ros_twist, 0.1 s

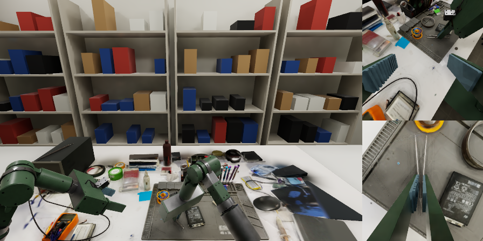R 642 19 25, 32 22 -92, 57 -82 0, 7. L 594 220 152, 45 -53 -72, -76 -65 0, 86. Base. Camera 123 -2 594, 95 0 -32, -1 -100 0

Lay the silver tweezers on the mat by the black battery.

right_twist: {linear: {x: -0.002, y: 0.006, z: -0.019}, angular: {x: 0.02, y: 0.00, z: 0.01}}
right_gripper: {position: 0.000}
left_twist: {linear: {x: 0.000, y: 0.000, z: 0.000}, angular: {x: 0.00, y: 0.00, z: 0.00}}
left_gripper: {position: 0.086}
cmd_vel: {linear: {x: 0.000, y: 0.000}, angular: {z: 0.00}}
